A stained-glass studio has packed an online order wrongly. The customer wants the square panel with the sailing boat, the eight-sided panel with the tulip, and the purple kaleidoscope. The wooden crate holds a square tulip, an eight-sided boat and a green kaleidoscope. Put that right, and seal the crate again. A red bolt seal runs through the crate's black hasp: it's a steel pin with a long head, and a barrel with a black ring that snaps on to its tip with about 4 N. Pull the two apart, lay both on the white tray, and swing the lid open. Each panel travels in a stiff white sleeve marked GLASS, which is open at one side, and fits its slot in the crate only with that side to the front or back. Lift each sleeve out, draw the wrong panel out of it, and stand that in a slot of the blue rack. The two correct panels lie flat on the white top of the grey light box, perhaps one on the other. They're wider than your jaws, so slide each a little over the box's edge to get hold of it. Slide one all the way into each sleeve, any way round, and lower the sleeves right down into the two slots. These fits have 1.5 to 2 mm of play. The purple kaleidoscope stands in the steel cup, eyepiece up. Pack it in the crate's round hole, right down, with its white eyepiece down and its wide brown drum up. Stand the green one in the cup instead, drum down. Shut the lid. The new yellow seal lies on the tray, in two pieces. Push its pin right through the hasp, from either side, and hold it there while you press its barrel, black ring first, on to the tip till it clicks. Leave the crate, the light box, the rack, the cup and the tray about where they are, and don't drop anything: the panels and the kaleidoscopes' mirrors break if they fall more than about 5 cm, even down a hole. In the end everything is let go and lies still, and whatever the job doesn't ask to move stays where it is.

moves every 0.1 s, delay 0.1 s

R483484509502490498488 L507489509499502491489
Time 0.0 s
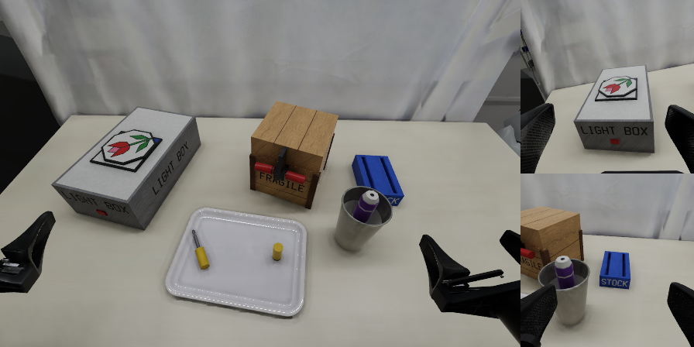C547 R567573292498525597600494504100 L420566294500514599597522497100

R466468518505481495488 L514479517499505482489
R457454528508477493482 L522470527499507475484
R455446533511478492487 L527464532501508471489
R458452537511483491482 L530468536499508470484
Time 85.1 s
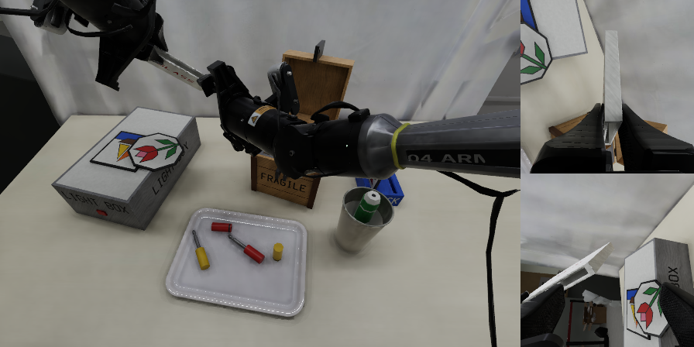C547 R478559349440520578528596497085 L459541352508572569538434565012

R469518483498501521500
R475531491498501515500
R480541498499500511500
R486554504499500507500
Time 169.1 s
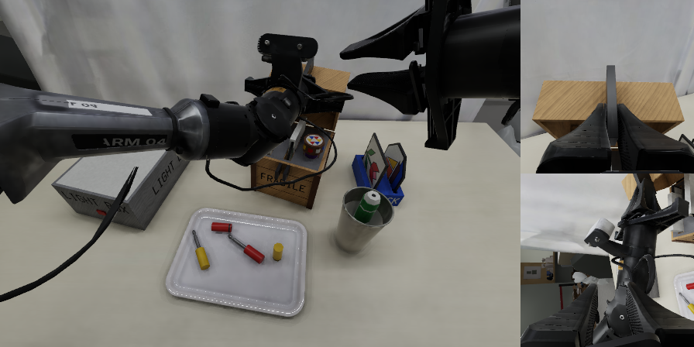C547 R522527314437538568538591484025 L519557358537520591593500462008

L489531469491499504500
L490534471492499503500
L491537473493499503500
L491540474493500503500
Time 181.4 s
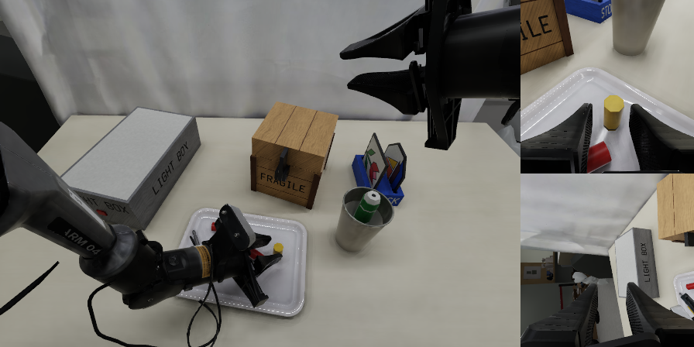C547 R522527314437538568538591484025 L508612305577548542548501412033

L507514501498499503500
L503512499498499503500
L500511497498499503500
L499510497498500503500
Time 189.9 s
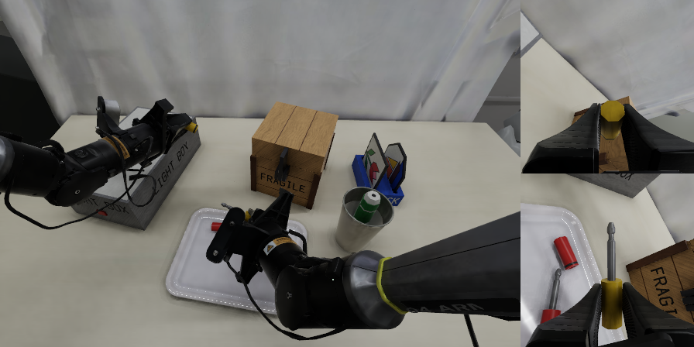C547 R500601318477552583541428556018 L468576352556522580543410495018

R583478515518516463490 L556536485478513476490
R574480515513514468490 L554538483479512476490
R549486523508509481490 L549536484481511479490
R530491530505505492490 L545533486483509481490
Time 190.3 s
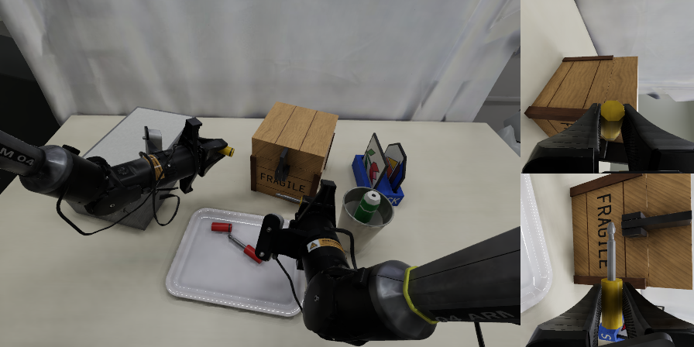C547 R523597322505541591517410540018 L483587347569525568522403512018

R513494529503502499490 L536523498489506487490
R503497526 L528514508495503493490
R496498517 L517506510499501497490
R495498510 L509502507
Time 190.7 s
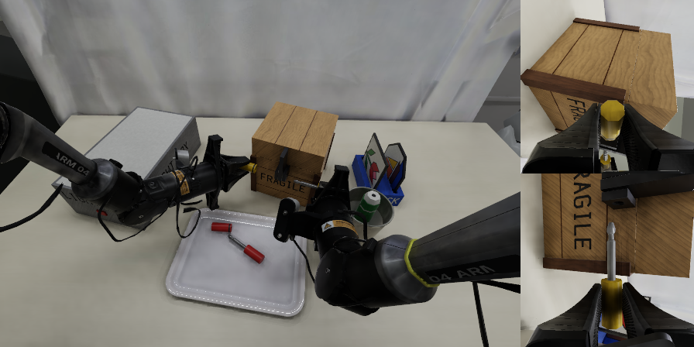C547 R530597330511538592513408536018 L493595346576523560511403523018

R495497505 L504502503
R495497504 L502502502
R495497503 L502501502
R495496503 L502501502
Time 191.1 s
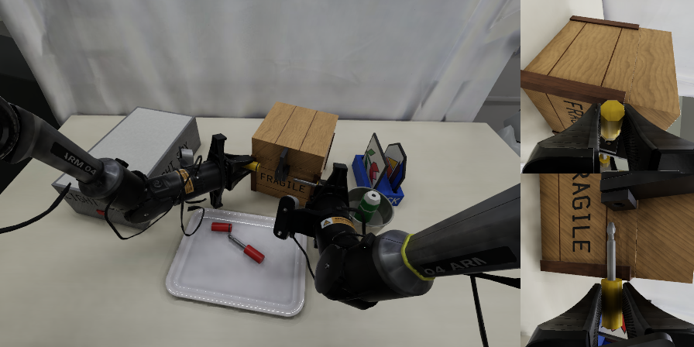C547 R530597331510538592513408537018 L494595347577523560511403523018

R496497503 L502501502
R498498502 L501501502
R499498501
hold
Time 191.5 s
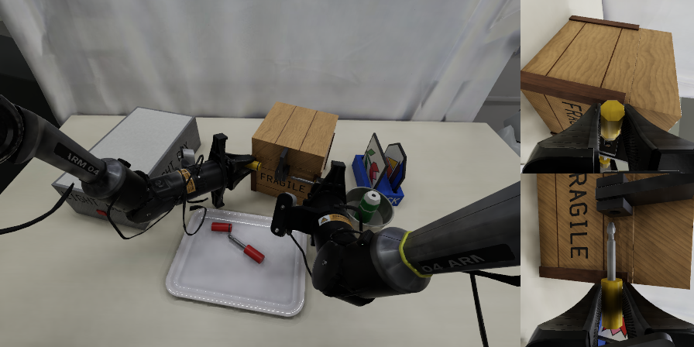C547 R529597332510538592515408537018 L495595347577522560510403523018

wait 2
R499499501 L501501499
R497498502500501500490 L502501499
R498499502 L503500499
L504500499
L503500499
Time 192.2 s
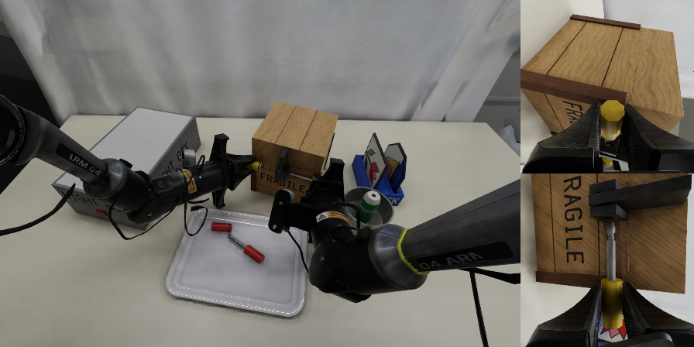C547 R528596333510538592516408536018 L496595347577523560510403523018

R501502499
hold
hold
hold
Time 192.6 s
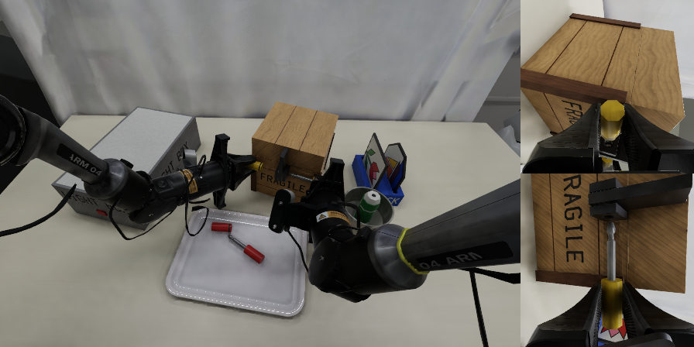C547 R528596333510538592516408536018 L496595347577523560510403524018

hold
hold
R499500500499502500490
R498500499499503500490 L501500498
R496500500 L501500498
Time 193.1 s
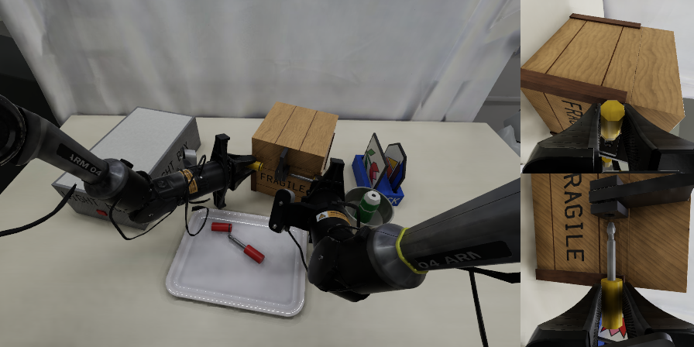C547 R528596333512538592516408536018 L496595347577523560510403524018

R494500500 L501500497
R493500501 L501500497
R493499501 L501500497
R492499502 L501500497
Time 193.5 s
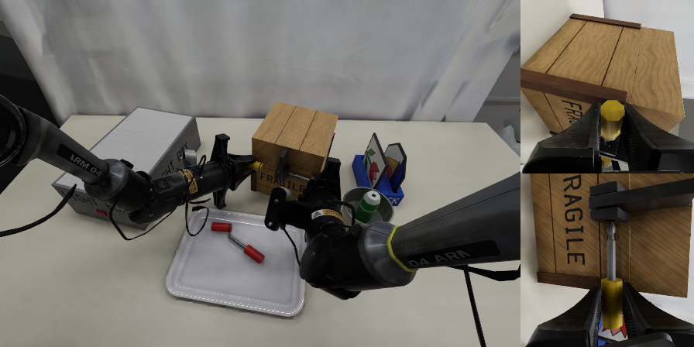C547 R527596333513539591517408537018 L496595347576522561510403524018

R490499502 L501500497
R490498502 L501500497
R487498503 L501500497
R484497504 L501500498
